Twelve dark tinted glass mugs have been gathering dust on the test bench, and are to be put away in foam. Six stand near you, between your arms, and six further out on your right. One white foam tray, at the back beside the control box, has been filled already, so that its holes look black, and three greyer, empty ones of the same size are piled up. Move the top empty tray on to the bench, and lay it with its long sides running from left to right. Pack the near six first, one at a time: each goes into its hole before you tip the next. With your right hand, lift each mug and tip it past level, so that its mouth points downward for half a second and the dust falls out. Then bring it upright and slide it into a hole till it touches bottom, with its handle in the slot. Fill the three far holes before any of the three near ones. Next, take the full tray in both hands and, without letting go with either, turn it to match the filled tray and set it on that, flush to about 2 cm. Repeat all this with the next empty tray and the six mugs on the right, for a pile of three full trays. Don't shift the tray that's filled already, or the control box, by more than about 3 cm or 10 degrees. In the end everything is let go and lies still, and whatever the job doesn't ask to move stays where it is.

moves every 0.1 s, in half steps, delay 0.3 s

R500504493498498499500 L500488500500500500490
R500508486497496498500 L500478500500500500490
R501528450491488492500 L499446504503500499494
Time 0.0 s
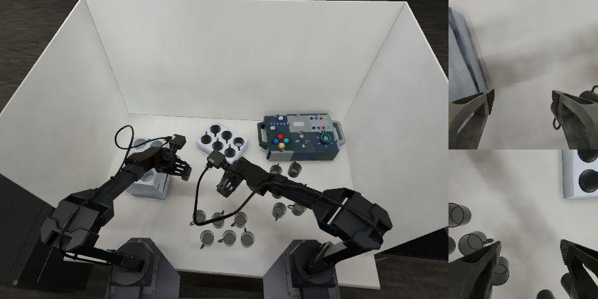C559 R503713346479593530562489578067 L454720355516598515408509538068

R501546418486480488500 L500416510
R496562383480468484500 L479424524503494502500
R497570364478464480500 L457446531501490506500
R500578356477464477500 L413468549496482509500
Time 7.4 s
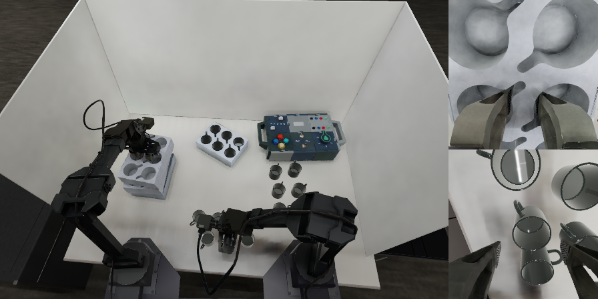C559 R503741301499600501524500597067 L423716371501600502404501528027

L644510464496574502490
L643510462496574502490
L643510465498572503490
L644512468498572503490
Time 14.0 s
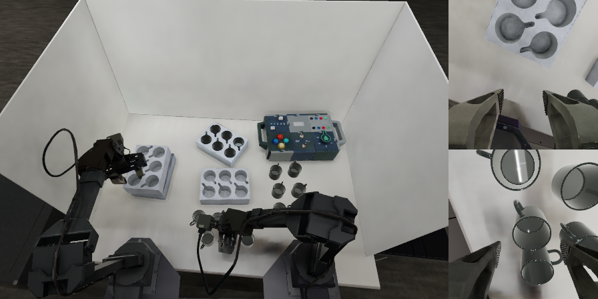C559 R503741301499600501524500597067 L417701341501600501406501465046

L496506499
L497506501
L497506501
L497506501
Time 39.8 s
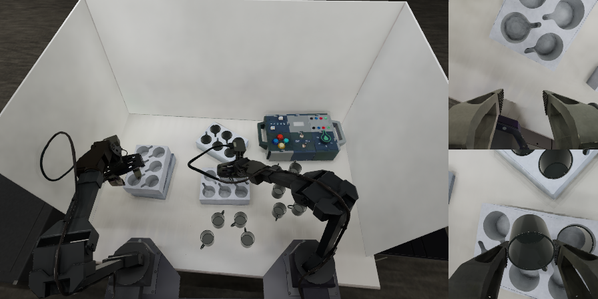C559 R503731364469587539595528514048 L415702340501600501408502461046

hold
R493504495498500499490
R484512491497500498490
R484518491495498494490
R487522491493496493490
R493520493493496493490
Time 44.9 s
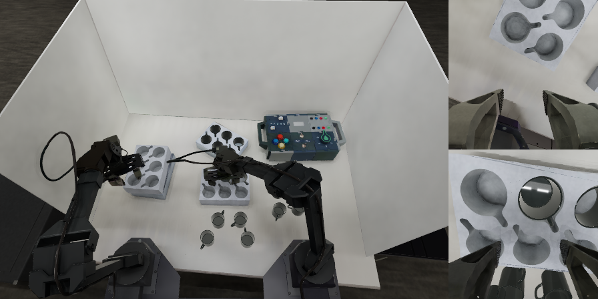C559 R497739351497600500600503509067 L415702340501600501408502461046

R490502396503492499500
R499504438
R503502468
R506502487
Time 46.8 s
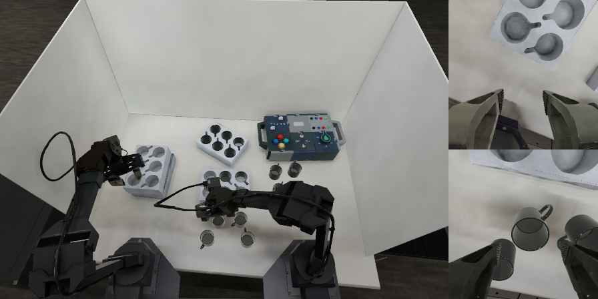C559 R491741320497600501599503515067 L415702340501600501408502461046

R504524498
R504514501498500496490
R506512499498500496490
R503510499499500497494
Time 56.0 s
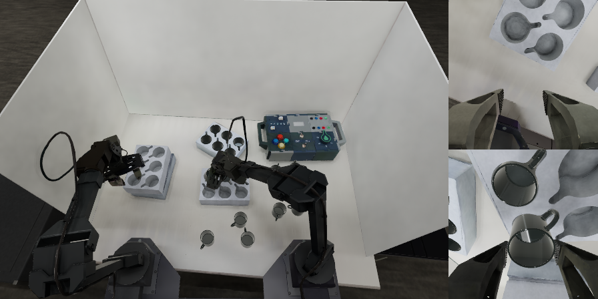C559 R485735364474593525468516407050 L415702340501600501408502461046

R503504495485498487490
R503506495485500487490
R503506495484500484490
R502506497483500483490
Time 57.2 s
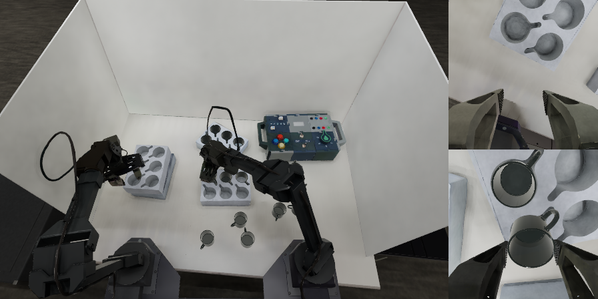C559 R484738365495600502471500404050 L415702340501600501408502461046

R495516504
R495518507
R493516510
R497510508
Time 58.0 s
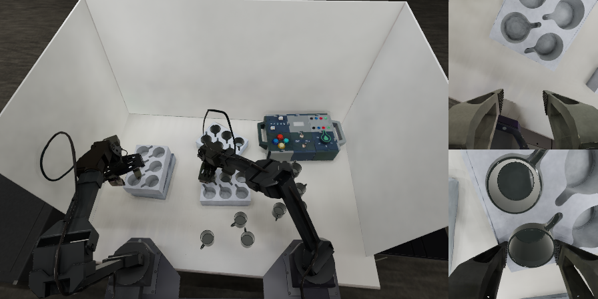C559 R483745366499600498471497404050 L415702340501600501408502461046

R497496501
hold
hold
hold
R501496503
hold
hold
hold
R499496502502500501514
R499496502502500501508
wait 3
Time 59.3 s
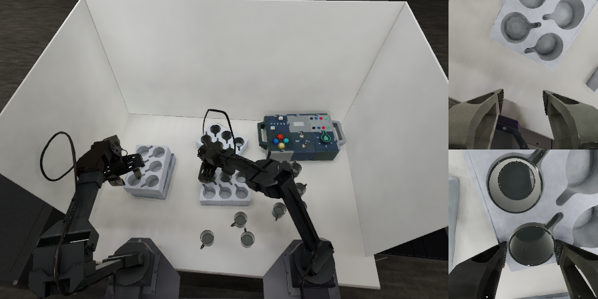C559 R483745367498600498471498404056 L415702340501600501408502461046

hold
hold
R502496497498500499510
R501488498500500500510
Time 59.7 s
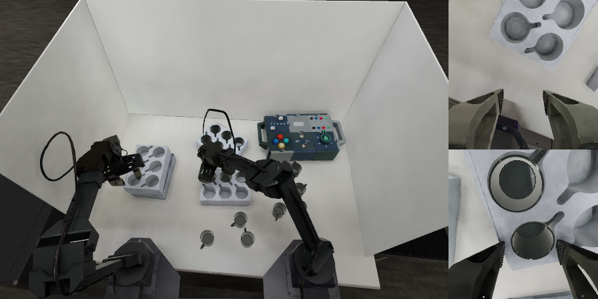C559 R482744367498600499471498404058 L415702340501600501408502461046

R506476492500500500506
R510464485
R533474452498496499500
R553486423498492499500
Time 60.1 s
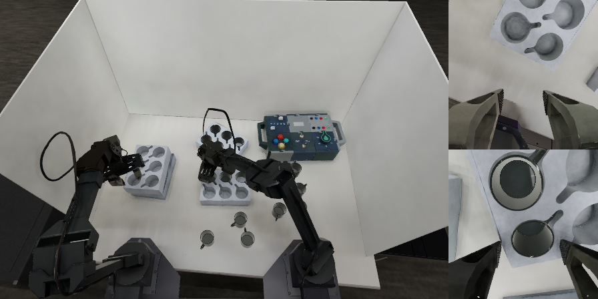C559 R482743367498600499471498404067 L415702340501600501408502461046

R570498392500486500500
R579504372501482498500
R584508361501482498500
R588510362499482497500
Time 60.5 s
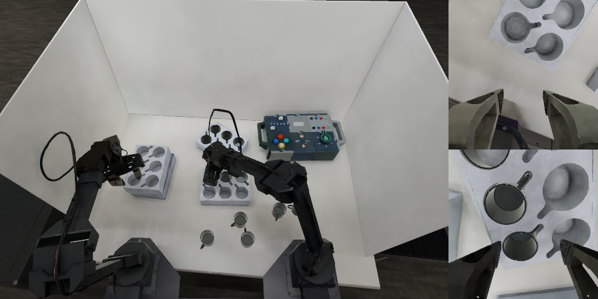C559 R489738359498600499472499404067 L415702340501600501408502461046

R587514368499484497500
R585516374499484497500
R564518403498486496500
R546520430496490495500
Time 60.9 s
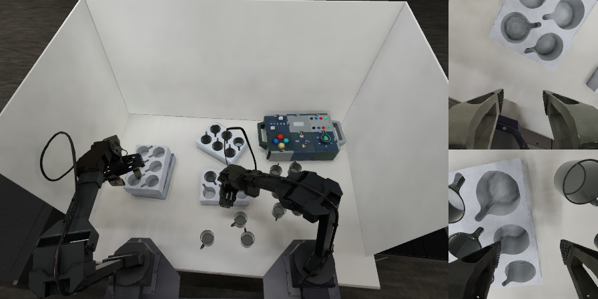C559 R505737334497600502481501402067 L415702340501600501408502461046

R528518459496494495500
R517518475496498495500
R510516485496498495500
R509516487496498495500
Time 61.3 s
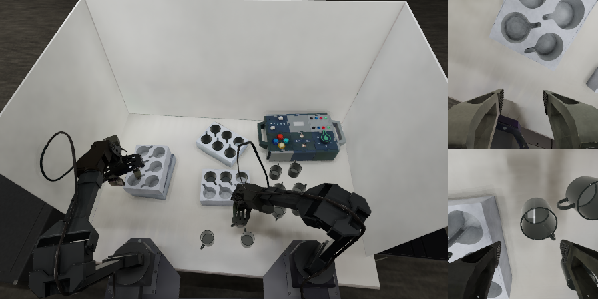C559 R513737323496600503487502401067 L415702340501600501408502461046

R509516487496498495500
R509516487496498495500
R508514488496498495500
R505510493
R502506497
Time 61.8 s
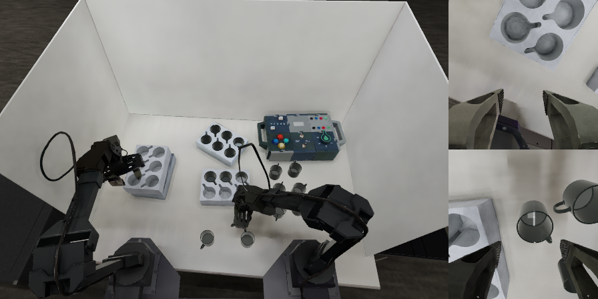C559 R513738322496600503487502401067 L415702340501600501408502461046

R501504498
hold
hold
hold
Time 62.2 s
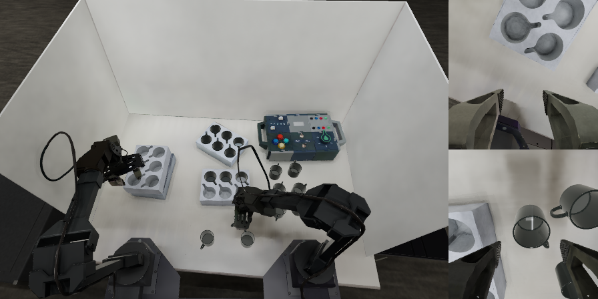C559 R514739320498600501488501401067 L415702340501600501408502461046

R499504497
R499508497
R499526497
R499540497
R499546497
R498544499
R500530500
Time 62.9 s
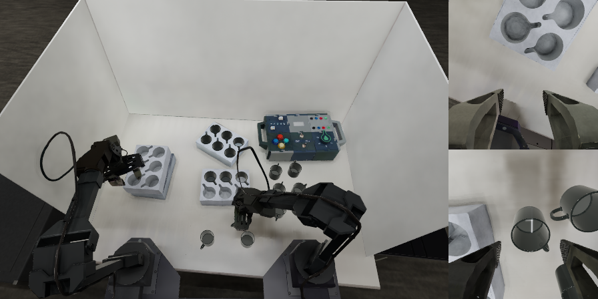C559 R514742320498600501488501401067 L415702340501600501408502461046

R500516500
R500506500500502500490
R500502500500502500490
R500500500500500500494
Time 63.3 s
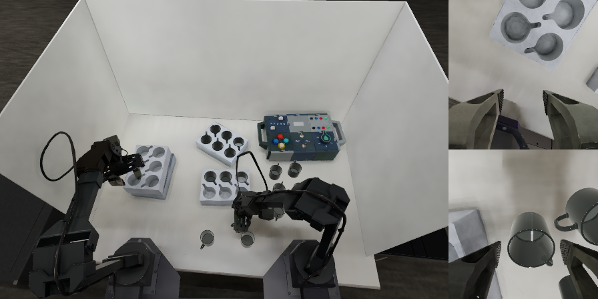C559 R514749320498600501488501401067 L415702340501600501408502461046

hold
hold
hold
R500500500500500500479
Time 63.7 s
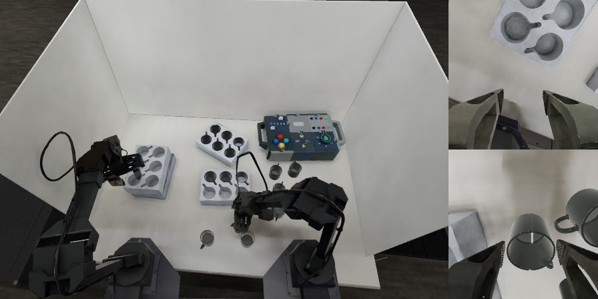C559 R514749320499600501488501401058 L415702340501600501408502461046

R500500500500500500479
R500500500500500500487
R500500500500500500487
R500500500500500500487
R500492500
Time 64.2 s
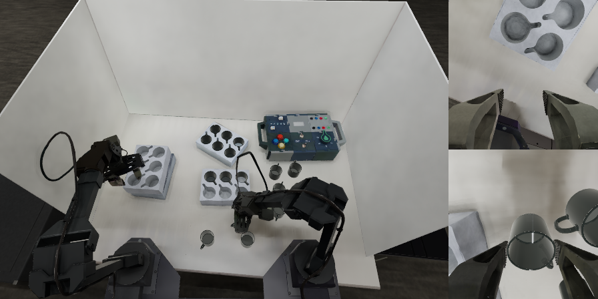C559 R514749320499600501488501401050 L415702340501600501408502461046

R500484500
R499452502
R498422503
R492412504504496505490
R483412510506490509490
R455434530521468522490
R435454545533450533490
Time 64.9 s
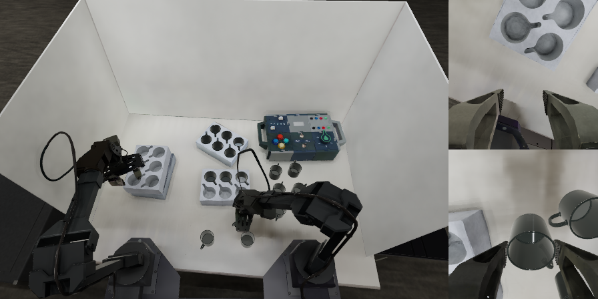C559 R515742319500600501488501401050 L415702340501600501408502461046

R413460559551432542490
R408458563563424543490
R406444562574420541490
R409432558580422539490
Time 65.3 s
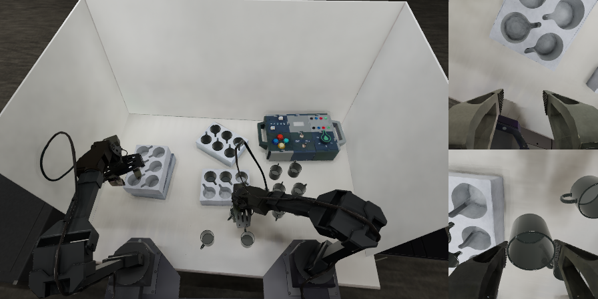C559 R508731324485598513510514401050 L415702340501600501408502461046

R414418550588428534490
R419408544594432529490
R431396540601448526490
R438386533604456526490
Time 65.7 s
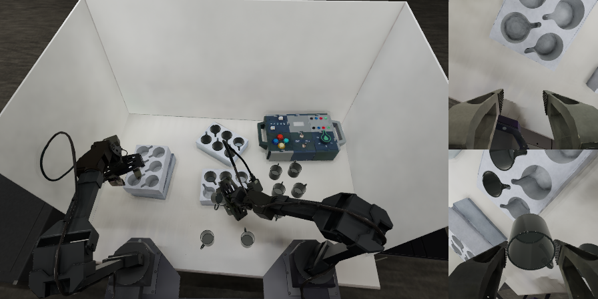C559 R491721334447575539548565441050 L415702340501600501408502461046

R450380524606466522490
R460376516611472519490
R473374503612482517490
R483372496614490518490
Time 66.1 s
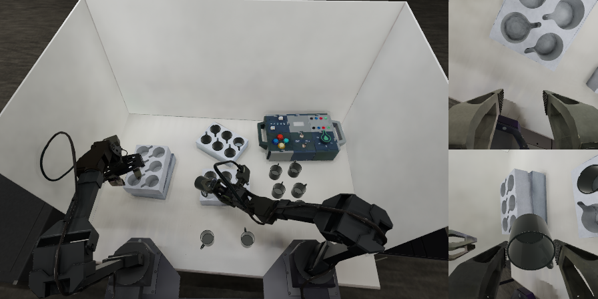C559 R482705340427541555548588498050 L415702340501600501408502461046

R499372484614500518490
R509372477614510518490
R520382470606518520490
R528392466597524521490
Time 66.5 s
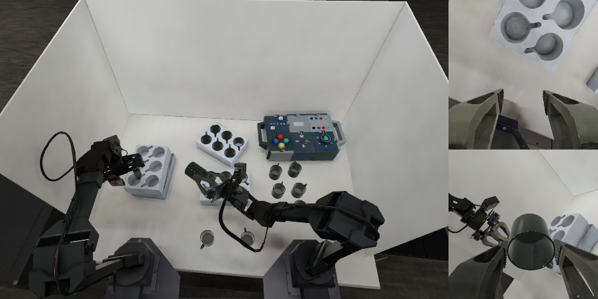C559 R478684340420494559540569561050 L415702340501600501408502461046

R527422472570520519490
R519446479546516515490
R510472490523508509490
R503482495511504505490
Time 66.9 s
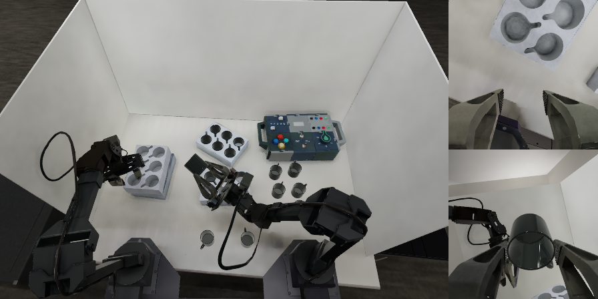C559 R481666335428452550545524586050 L415702340501600501408502461046

R502490501
R499492502
R499490502
R499490502
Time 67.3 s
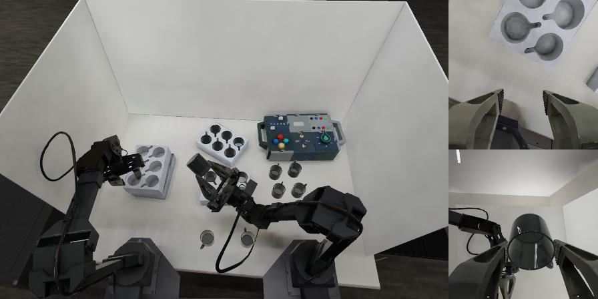C559 R483662333432443546548513587050 L415702340501600501408502461046

R499492502
R501494503
hold
hold
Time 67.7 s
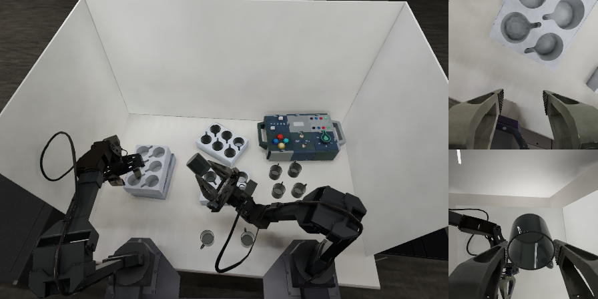C559 R483661333433442546548513587050 L415702340501600501408502461046

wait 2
R498504503501502496490
R497510508502506490490
R491532520509520465490
R487552533517532444490
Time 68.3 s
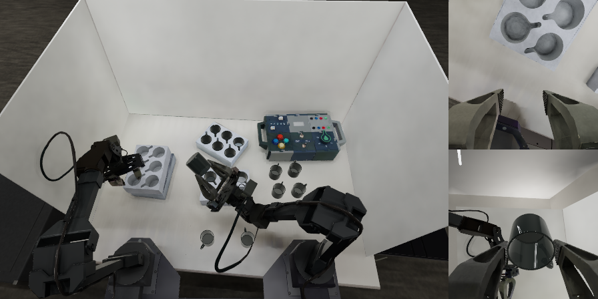C559 R483661333433442546549512587050 L415702340501600501408502461046

R489572544526538421490
R494588547530538407490
R503598546533532399490
R507604539533524396490
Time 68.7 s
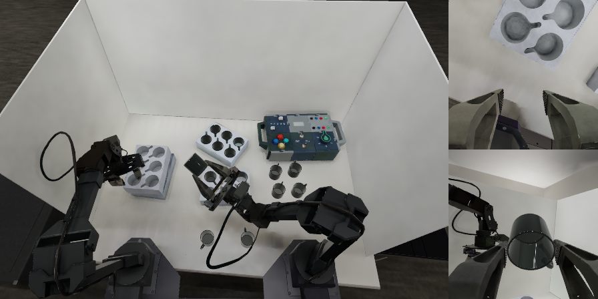C559 R480669337426459552562485577050 L415702340501600501408502461046

R517606531532514393490
R523604526531506395490
R531598522530496397490
R535594517527490397490
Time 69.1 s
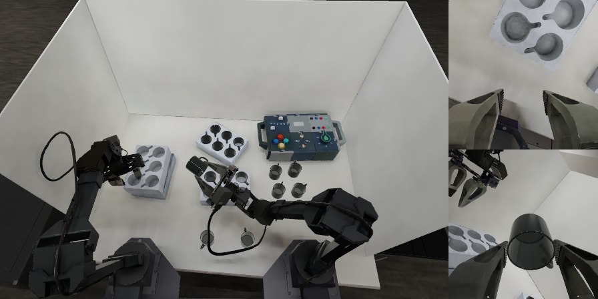C559 R479685343420492560550436558050 L415702340501600501408502461046

R545592509525480401490
R548590501519472402490
R555582494516462407490
R558578489510456408490
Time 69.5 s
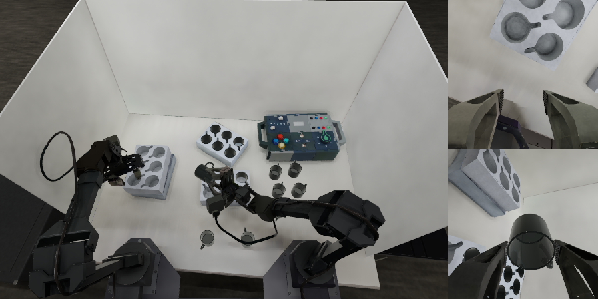C559 R485706346429537560484409538050 L415702340501600501408502461046

R562568484506452417490
R560558480501452425490
R548548487497464444490
R537538496494476459490
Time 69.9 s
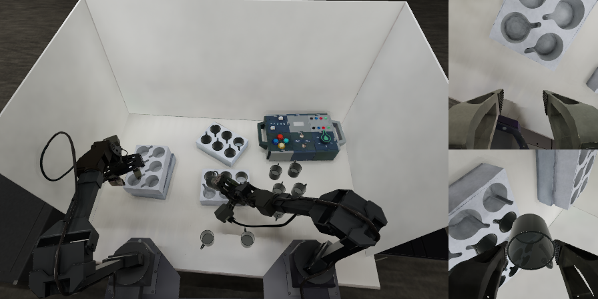C559 R493719345444566549432429519050 L415702340501600501408502461046

R523532506490490476490
R515528513489500485490
R509520511491504492490
R506510509495504497490
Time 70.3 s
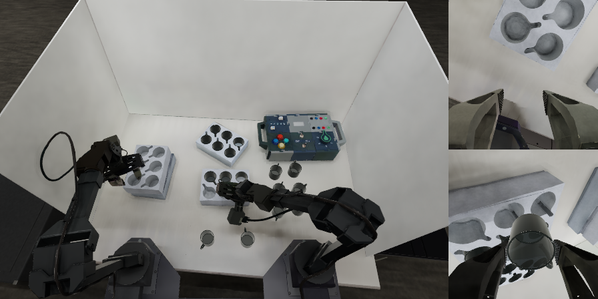C559 R501728343460584537410457500050 L415702340501600501408502461046

R505506503
R505504503
R503502502
hold
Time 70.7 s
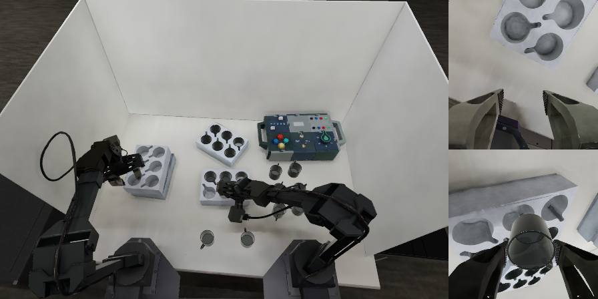C559 R501731344464586535408460502050 L415702340501600501408502461046

hold
hold
R504502501
hold
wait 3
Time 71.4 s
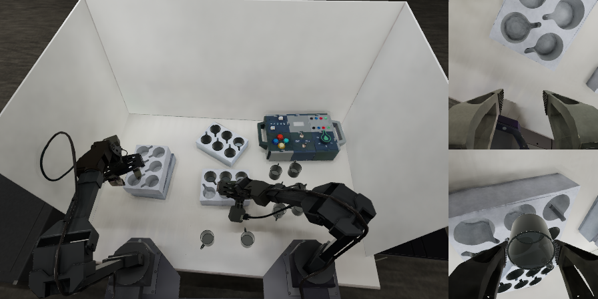C559 R502731344464586535408461502050 L415702340501600501408502461046

R498504496495498497490
R495510494493498493490
R495512497494496491490
R494516498494496491490
R495514497493496493490
R495512497495498494490
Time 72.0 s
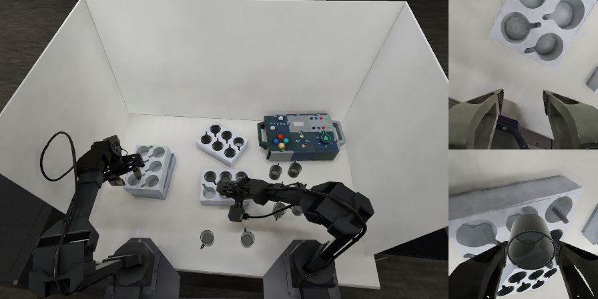C559 R502732344466588532407463504050 L415702340501600501408502461046

R497508498493498493490
R499506497493496493490
R499504497491496492490
R501504498491498492490
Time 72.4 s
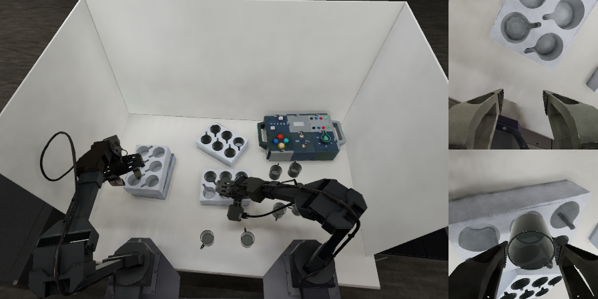C559 R502734344470591529406467505050 L415702340501600501408502461046

R502504497490498490490
R503504495488498489490
R505504493487498486490
R505504493486498485490
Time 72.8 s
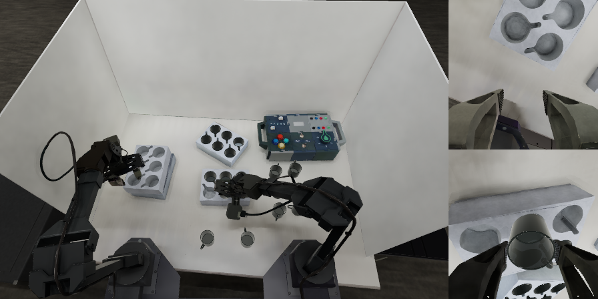C559 R502735344474594524404472506050 L415702340501600501408502461046

R503506495484498484490
R505506496483498483490
R503508495483500483490
R503508492481498482490
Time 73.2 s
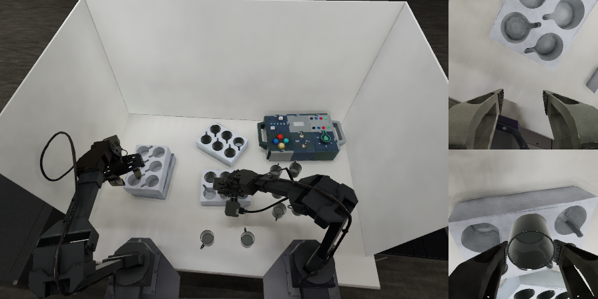C559 R502735344480597517403479508050 L415702340501600501408502461046

R502510494483498483490
R502512494483498483490
R499516497484498484490
R501520498486500485490
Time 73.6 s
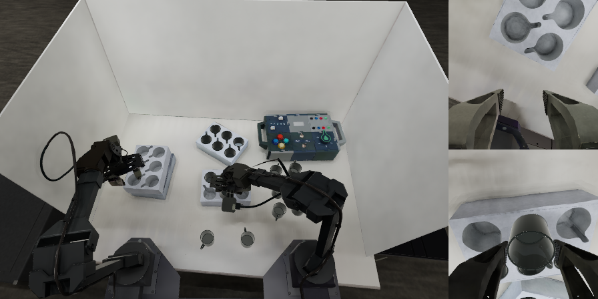C559 R501736345489599508401488509050 L415702340501600501408502461046

R501520498490500490490
R500518500495498494490
R497518501
R495518504
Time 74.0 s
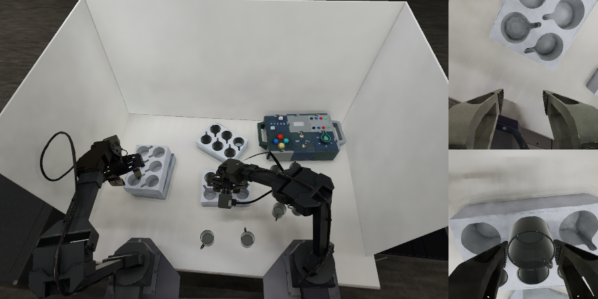C559 R500739345497600499401498510050 L415702340501600501408502461046

R494518505
R494516508
R495508507
R495502504
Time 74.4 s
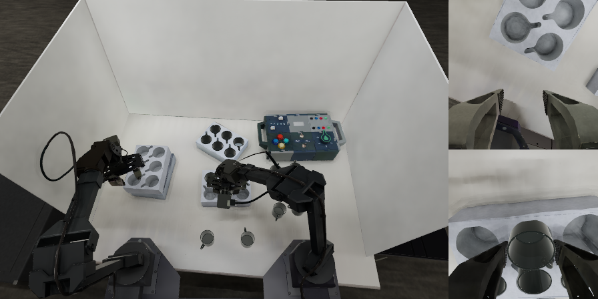C559 R500743346499600497400499510050 L415702340501600501408502461046

R495500504
R497500505
R497500505
R497500505
R497500505
R497500505
R497500505
R497500505
R497500505
R497498505
R497498505
R497498505
R497498505502498501514
R497498505502498501508
R496498502
